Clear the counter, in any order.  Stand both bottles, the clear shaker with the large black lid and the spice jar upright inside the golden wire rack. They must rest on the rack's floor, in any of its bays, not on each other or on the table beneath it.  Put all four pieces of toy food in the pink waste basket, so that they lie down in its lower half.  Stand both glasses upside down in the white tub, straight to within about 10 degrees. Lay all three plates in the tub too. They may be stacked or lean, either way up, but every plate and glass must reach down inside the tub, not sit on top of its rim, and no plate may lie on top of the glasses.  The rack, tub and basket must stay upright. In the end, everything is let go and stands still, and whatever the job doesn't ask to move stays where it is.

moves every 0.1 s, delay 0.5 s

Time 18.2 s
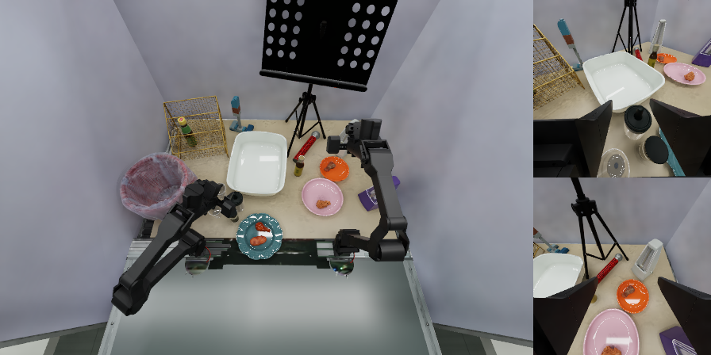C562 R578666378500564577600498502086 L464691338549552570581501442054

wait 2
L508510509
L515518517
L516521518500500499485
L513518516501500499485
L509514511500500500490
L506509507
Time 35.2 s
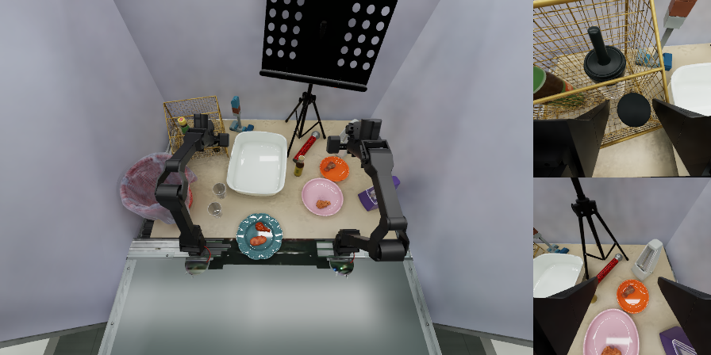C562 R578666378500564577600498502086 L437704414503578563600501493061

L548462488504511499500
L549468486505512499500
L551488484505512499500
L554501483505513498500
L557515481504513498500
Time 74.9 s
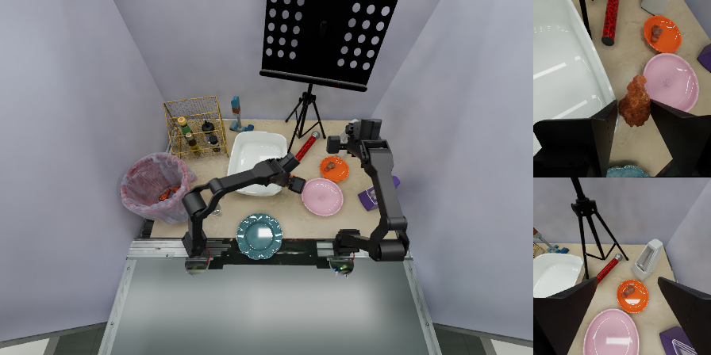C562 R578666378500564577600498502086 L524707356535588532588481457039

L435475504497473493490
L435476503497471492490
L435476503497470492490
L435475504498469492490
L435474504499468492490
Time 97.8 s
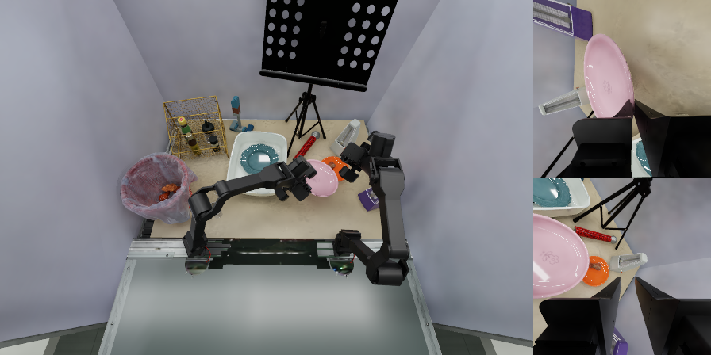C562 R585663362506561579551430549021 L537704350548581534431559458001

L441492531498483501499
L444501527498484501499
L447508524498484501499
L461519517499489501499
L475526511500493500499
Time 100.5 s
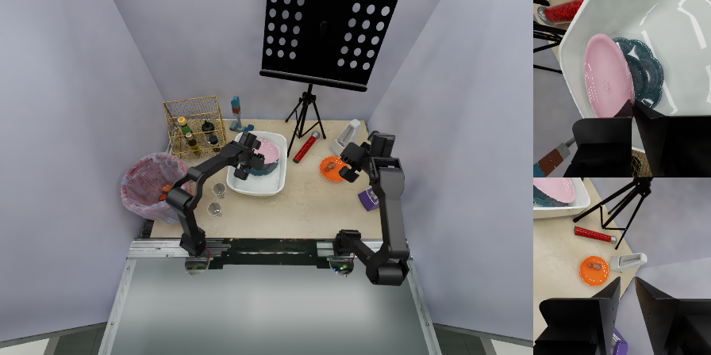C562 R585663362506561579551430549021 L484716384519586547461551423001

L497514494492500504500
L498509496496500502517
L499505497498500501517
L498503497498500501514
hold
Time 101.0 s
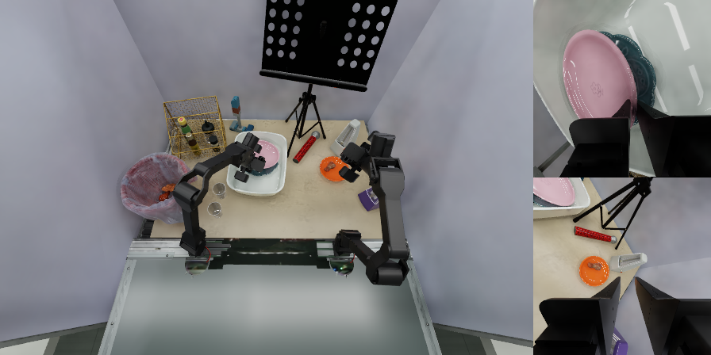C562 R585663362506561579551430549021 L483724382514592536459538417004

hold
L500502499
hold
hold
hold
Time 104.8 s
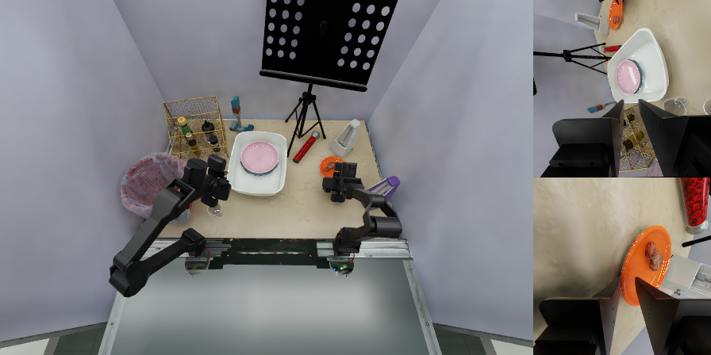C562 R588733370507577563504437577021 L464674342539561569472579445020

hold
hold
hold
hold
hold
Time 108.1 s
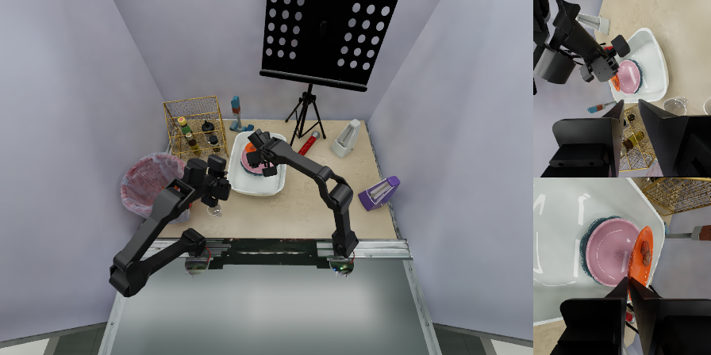C562 R499700385487580558478440577001 L464674342539561569472579445020

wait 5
R497515502
R495531504500499501499
R495533503
R498527501498500500499
R500521498494500498499
R501520494490500497499
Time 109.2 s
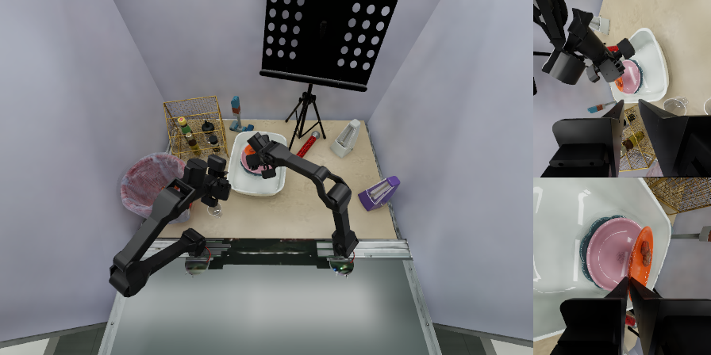C562 R498706386487580558478440577001 L464674342539561569472579445020

R502519493488500497499
R502521492488500497499
R502517494491500498498
R502513495494499498498
R501509497496499499520
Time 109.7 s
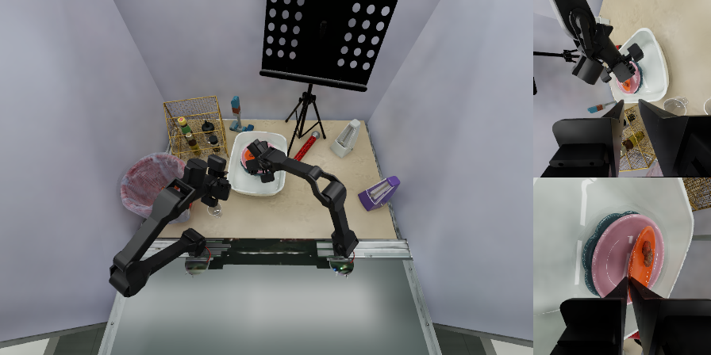C562 R496718386487581557478442578001 L464674342539561569472579445020

R501504499498500499519
R500502499499500500515
hold
hold
hold
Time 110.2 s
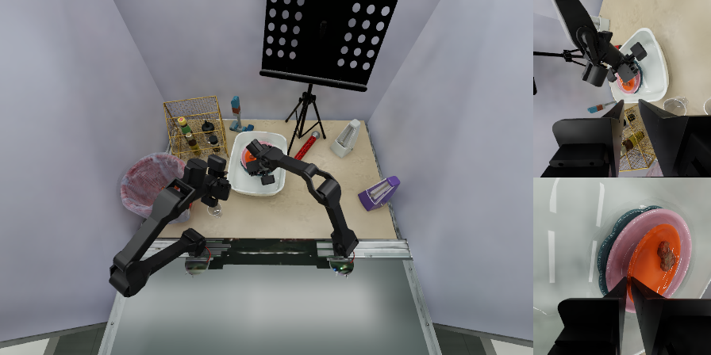C562 R497725383490590543476456587005 L464674342539561569472579445020

R501481499 L499506503491491495521
R502462499 L498513506481483490521
R504448494501500501500 L499515511477477488527
R507445489502499503500 L501514514477477488515
R516453477503499507500 L508512522479476489509
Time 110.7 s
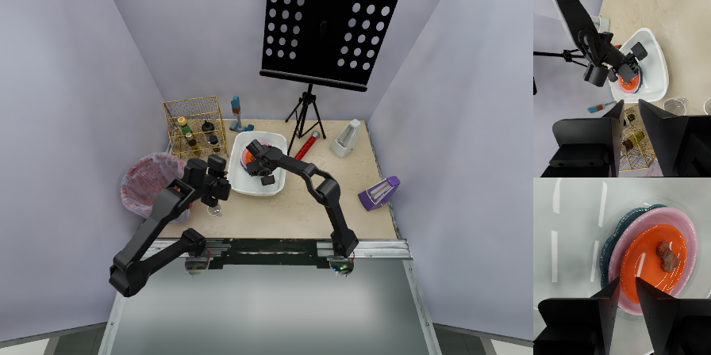C562 R497726383490591541476458587022 L464674342539561569472579445020

R523460467504498510500 L510512530479474491500
R529469457505497512500 L516512535480474491500
R533472453507496513500 L516511539480474492500
R534473452507496513500 L518512541481474492500
R534474452506496513500 L517514541482474492500
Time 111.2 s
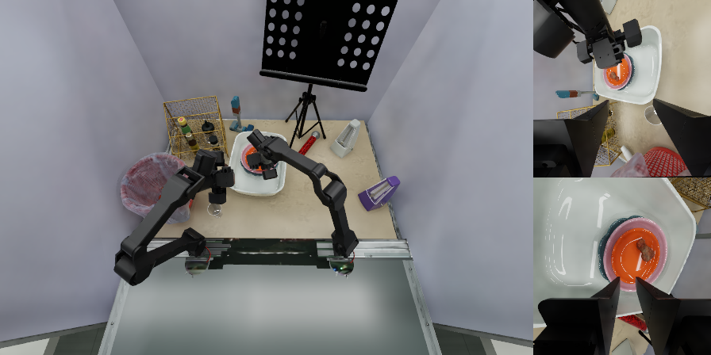C562 R500706380488590543477456587022 L464680347529576558506559420061

R534472452507496514500 L518522542484476494500
R534473451507496513500 L519529543486478495500
R532474454507496512500 L520536544488479497500
R530475457506496512500 L521537545489480498500
R522482469504497509500 L519536542490482498500
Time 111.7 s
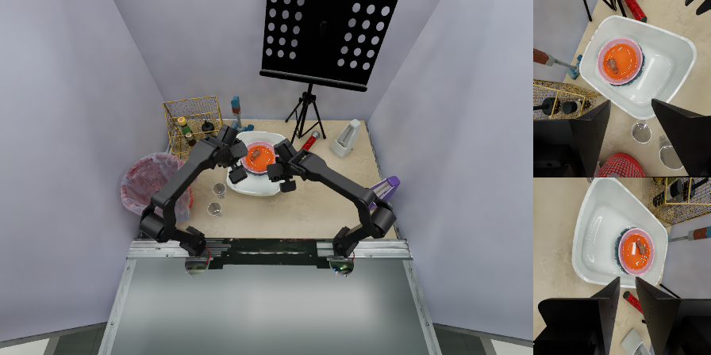C562 R515689359467580551483442580022 L472686366517590540551527419059

R515487478503497506500 L518534539490483498500
R507495490501498502500 L513525529493487498500
R502499496 L509518520495491499500
L504508509498497500500
L502501503
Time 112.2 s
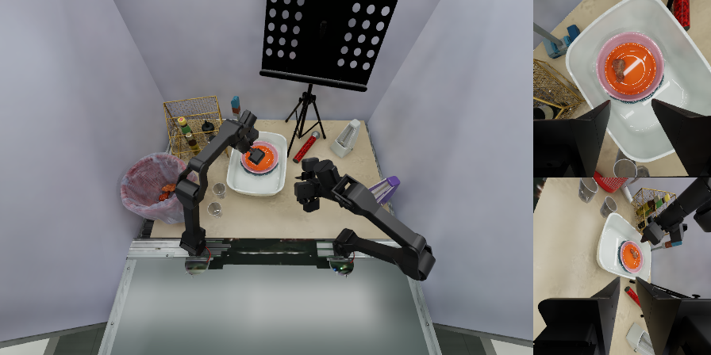C562 R530676337447564556492430571022 L482702388510596524580507440059

hold
hold
hold
hold
hold
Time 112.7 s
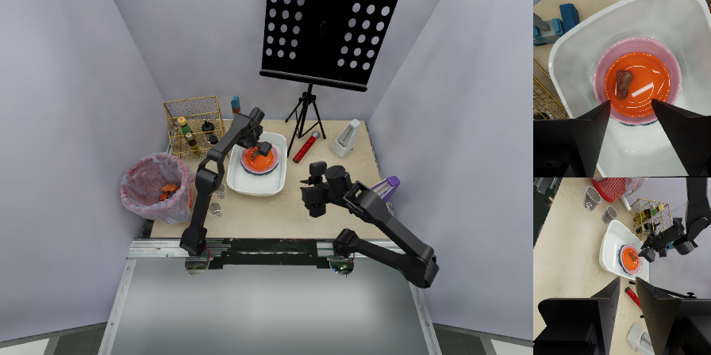C562 R533673332444561556493429570022 L487712400507598517589502454059

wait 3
L499503501501509502500
L497506502502518504500
L501516507502517504500
L505523511501510502500
L507527511500504501500
L506527509
L505521506
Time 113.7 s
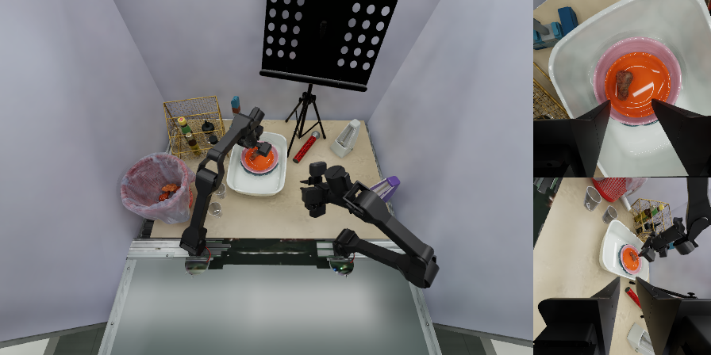C562 R533674332444561556493429570022 L486713400507598517585503447059

L503517505
L502511503
L501508502
L501507500500500500485
L500506500500500500485
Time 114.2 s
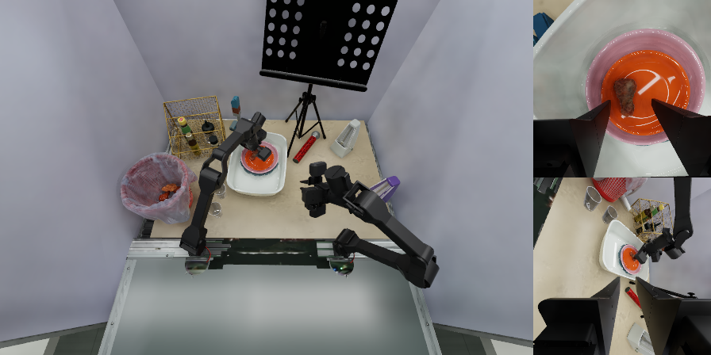C562 R533674332444561556493429570022 L488724404507598517577506436059

L500504500500500500494
hold
L501500500500500500460
L500500500500500500460
L500500500500500500467
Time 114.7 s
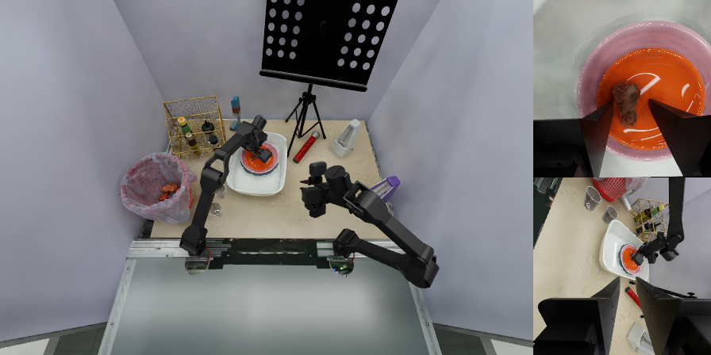C562 R533674332444561556493429570022 L489729405507598517577506436044

L501500499500500500468
L500501500500500500468
hold
hold
hold
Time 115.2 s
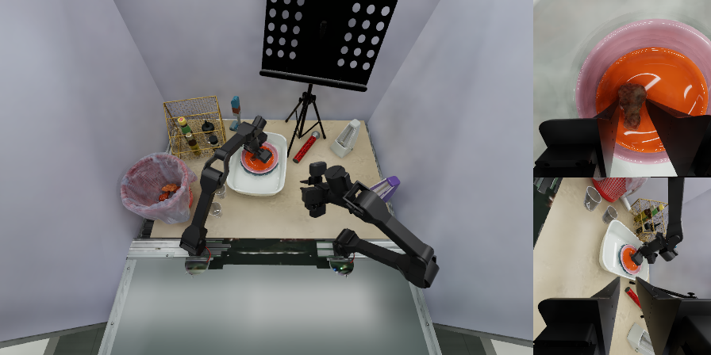C562 R533674332444561556493429570022 L489730405507598517577506436033

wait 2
L494482497500497499490
L488463494500495498490
L473455491500487495490
L460459488499479492490
L449465486498472490490
L444466485499470489490
L444466483499470489490
L444465481499469489490
L448464476499470489490
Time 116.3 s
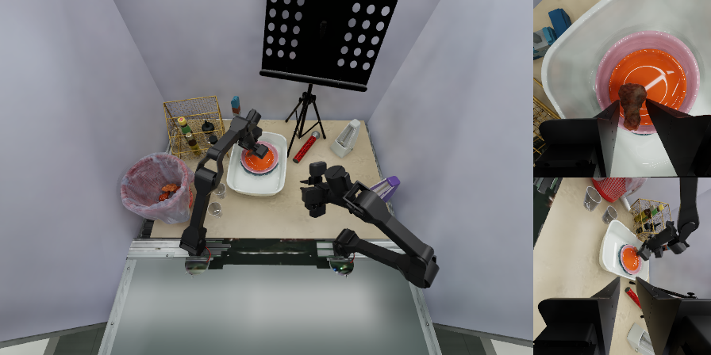C562 R533674332444561556493429570022 L484718403508598518581504442033

L449463474500471488490
L450462472501472488490
L449463471501471488490
L449462472501469489490
L451463472501469489490
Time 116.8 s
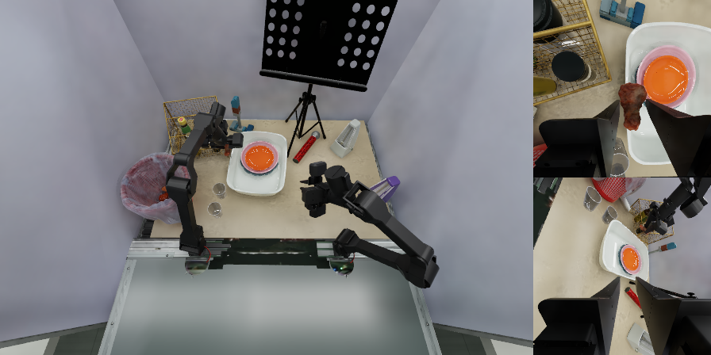C562 R533674332444561556493429570022 L454699395515596523599486496033

L451467470502468488490
L452472469503468488490
L452484467503467487490
L454493465504467487490
L458503466504470487490
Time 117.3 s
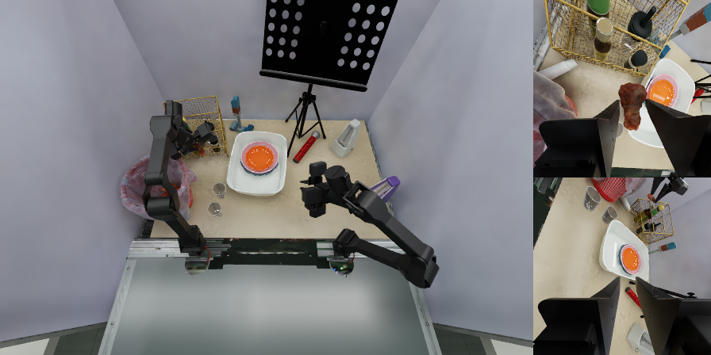C562 R533674332444561556493429570022 L427679382519592533583467545033

L462509468505472489490
L473522478504480492490
L483532487502487496490
L493545496501494498490
L497552499
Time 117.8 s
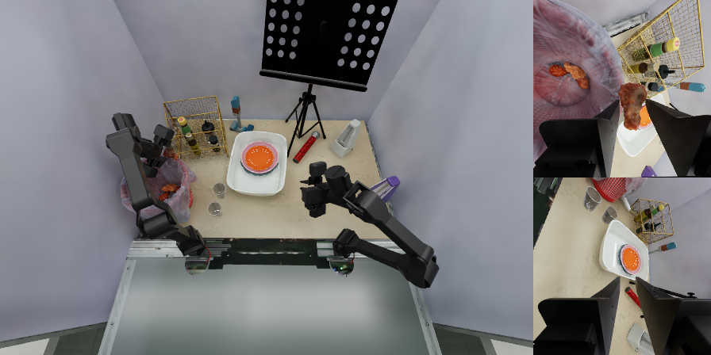C562 R533674332444561556493429570022 L402670366514587548537451579033

L499558501
L499561501
L499557501
L500551501
L499539501
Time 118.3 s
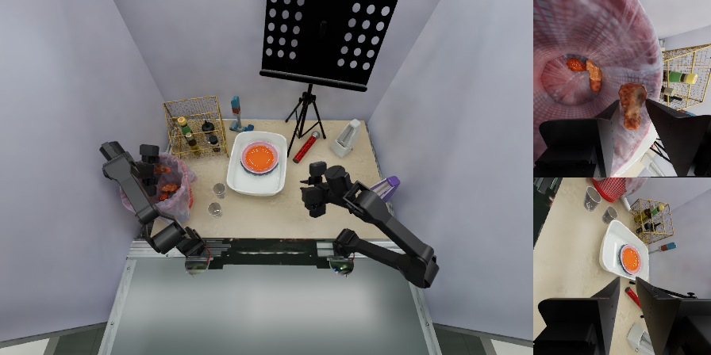C562 R533674332444561556493429570022 L392686357509583555511445583033

L499530501
L500518501
L500511500
L500506499499500500516
L501504499499500499516
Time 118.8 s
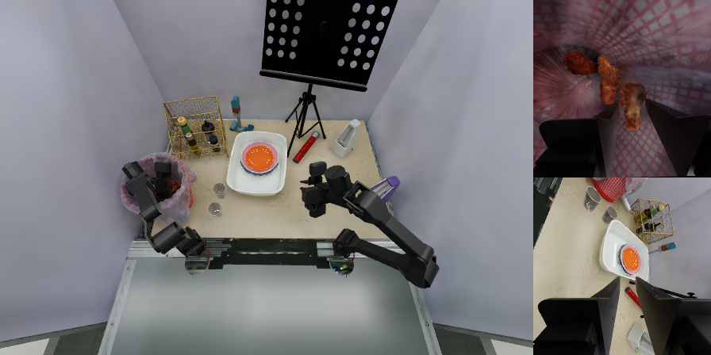C562 R533674332444561556493429570022 L392714357508583555511444582033

L500503498499500499516
hold
hold
hold
hold
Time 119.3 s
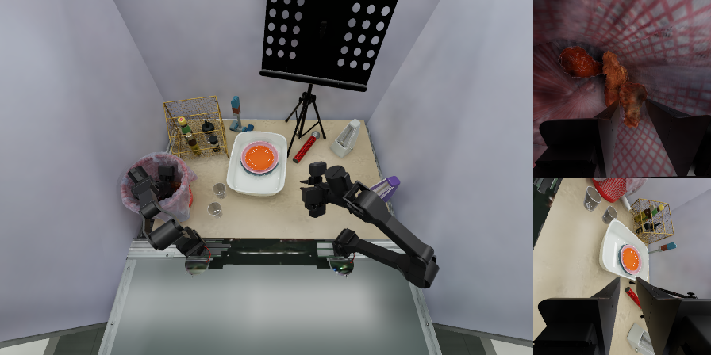C562 R533674332444561556493429570022 L392720358508582556511443582041

hold
L500479500
L500459500
L501442499
L502438499
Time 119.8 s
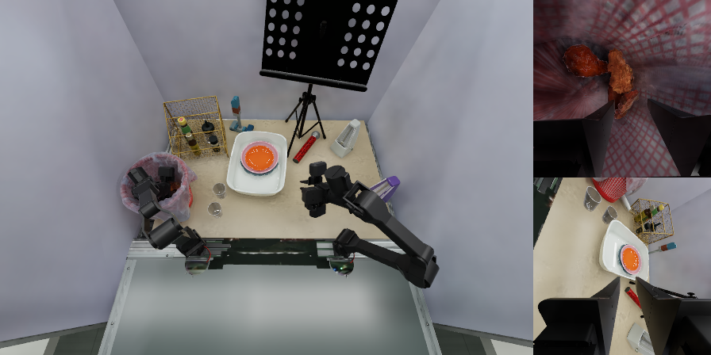C562 R533674332444561556493429570022 L392721357509583555511444582047

L502432499
L502431499
L504437502500504502500
L507444506499508505500
L513458516499517509518
L518467524500524513518
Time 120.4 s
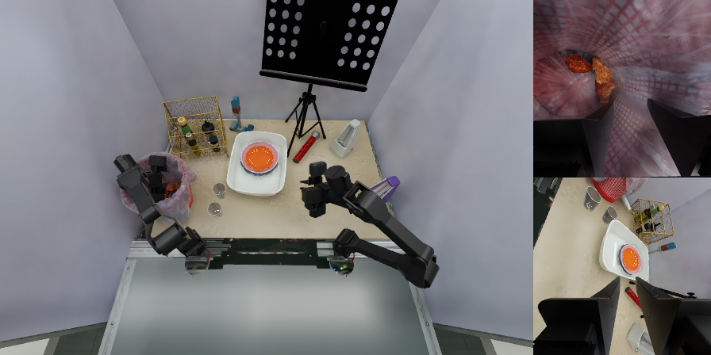C562 R533674332444561556493429570022 L392697358509583555511444582047

L522477528501529516522
L525480528501531518512
L528485520501531519511
L531488513502530519500
L534491505503530519500
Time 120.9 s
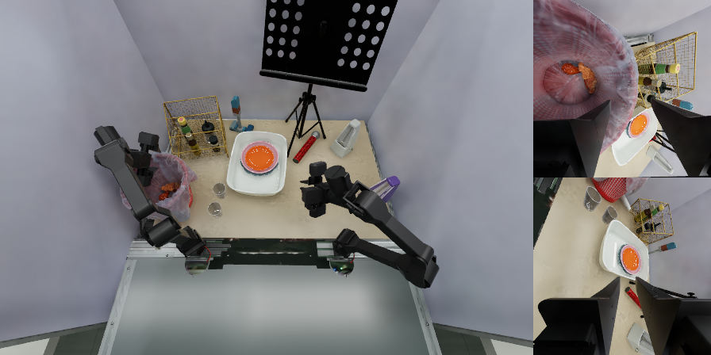C562 R533674332444561556493429570022 L396669363511584553529446579063

L536492500504530519500
L536493497505531519500
L536492497506531519500
L535497497505530518500
L534503495503529516500
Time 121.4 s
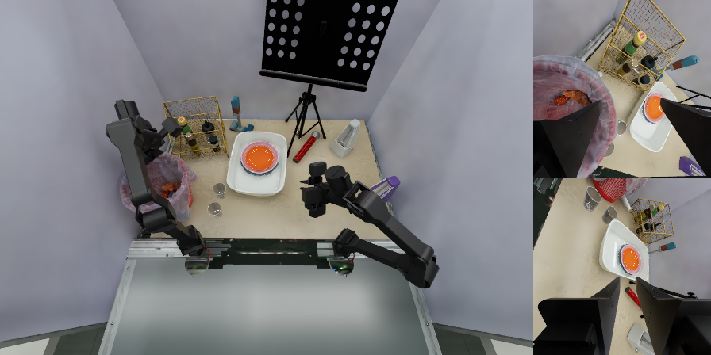C562 R533674332444561556493429570022 L411661373512586549579462547085

L528523490497527514500
L523539485491524512500
L518555482485522512500
L515562479483521512500
L515565478482520512500
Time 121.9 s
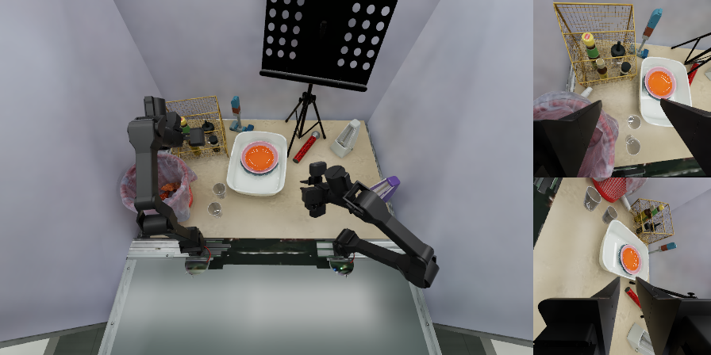C562 R533674332444561556493429570022 L430658371512586549599489495085

L515565478482520512500
L514562479483520512500
L513558479484520511500
L510543485488515508500
L507529490492510506500
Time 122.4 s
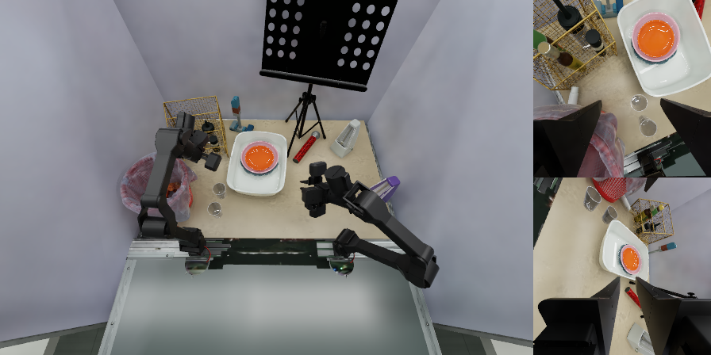C562 R533674332444561556493429570022 L441682362511596525589502455085

L503513496497505503500
L501505498
hold
hold
hold
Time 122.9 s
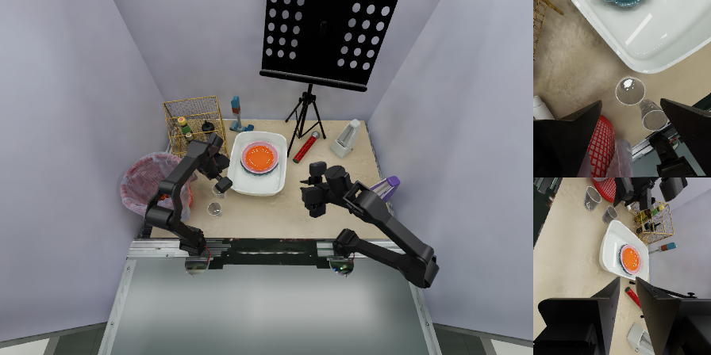C562 R533674332444561556493429570022 L447709351497600498571501429085

L500515500
L500530499
L500533500
L500529501
L500521500
L500514500
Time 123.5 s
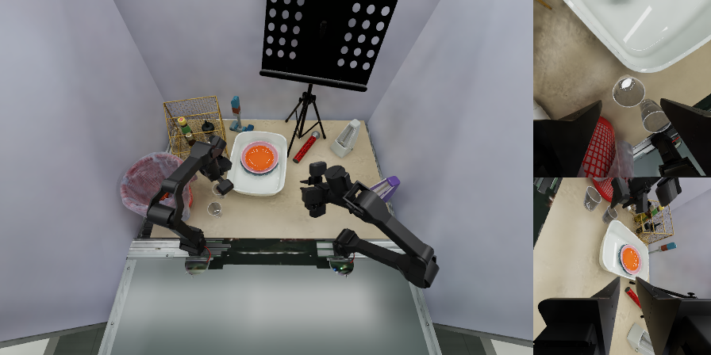C562 R533674332444561556493429570022 L448712350495600496569501427085

L500506501500500500460
L500502500500500500460
L500500500500500500460
L499500500500500500460
L500500500500500500460
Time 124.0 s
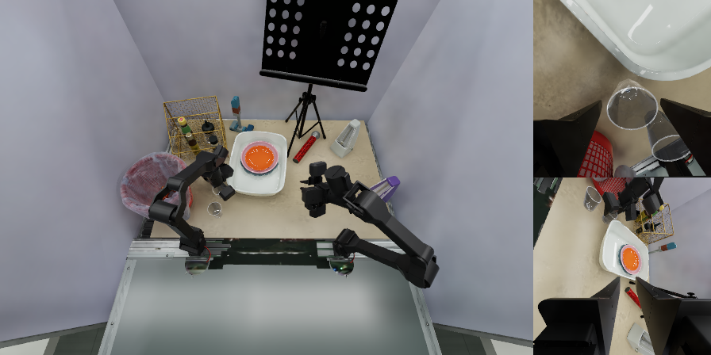C562 R533674332444561556493429570022 L448725350495600496569501427085

L501499500500500500460
hold
hold
hold
hold
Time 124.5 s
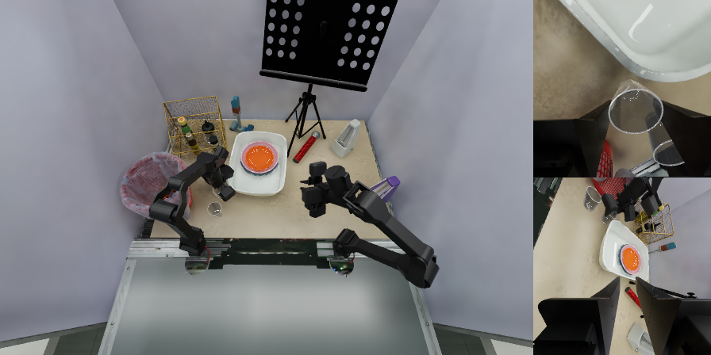C562 R533674332444561556493429570022 L448726350495600496569501427055

R498500497493505511519 L500478500
R494501492486510522519 L499455499
R492501490481513527526 L501444498502501500490
R492500490481512527515 L503446496503503499490
R494500491480512526525 L511456495508510498490
R493500490479511526516 L518466493512516497490
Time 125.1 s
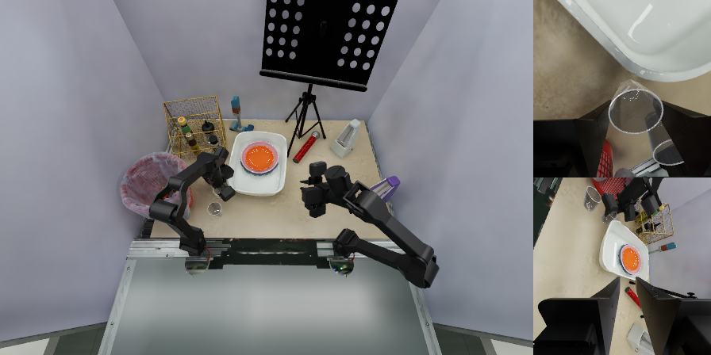C562 R533674332444561556493429570022 L448726350495600496568501427055

R493500489478509526508 L525479490516523495490
R493501489477507526500 L529486489519526494490
R494500489476506526500 L531489487520528493490
R494500489475505525500 L532488486521527492490
R494500489474504525500 L531488484522527492490
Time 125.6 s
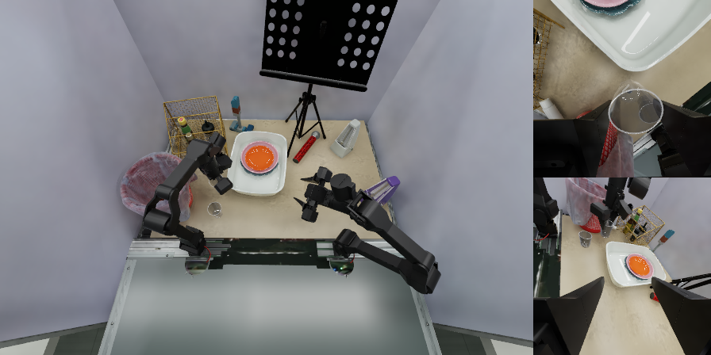C562 R529674328432550553534458584068 L449702349496600502565504424055

R494501489473504525500 L531488482522527493490
R494501489473505524500 L529488479523526494490
R494500489473504523500 L529487478524525494490
R495500489472503523500 L529487478523525492490
R495500489471501522500 L529487478523525491490
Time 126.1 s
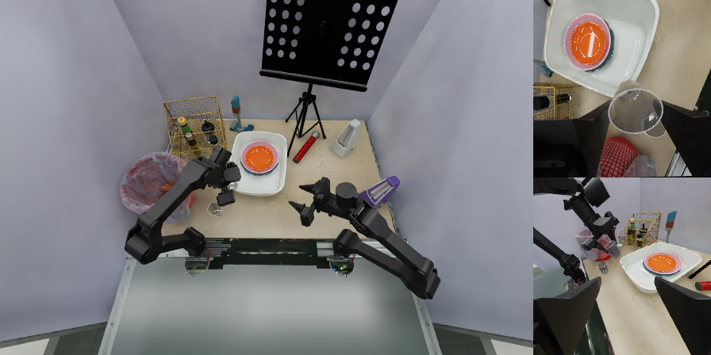C562 R525674322419537546554513583076 L463694343515594531528526408055

R494500488470498522500 L528487477523525490490
R495500488470497521500 L529487476522525489490
R496500488471496520500 L526486475523523487490
R496501488472496519500 L525487472523522487490
R497500492479497514500 L522486470524520486490
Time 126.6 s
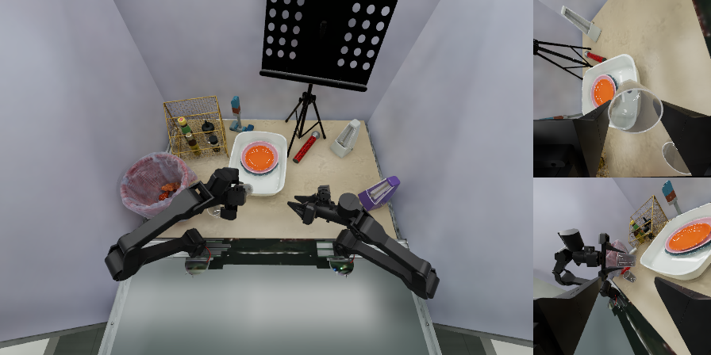C562 R521674316410519539540573555076 L479688332549570552490564423055

R498500494485498510500 L520486469525520485490
R500499498493499505500 L518486470524518485490
L516487471522517485490
L512490478516512489490
L508494485511508492490
